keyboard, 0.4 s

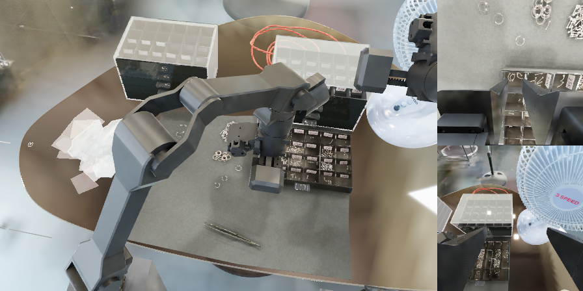R 306 426 430, 13 64 76, 99 0 -17, 85. L 100 672 398, -3 100 -2, 16 3 99, 19. Camera 702, 0 83 56, 100 0 0

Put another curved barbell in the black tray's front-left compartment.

L> a6 r18 w4 e2
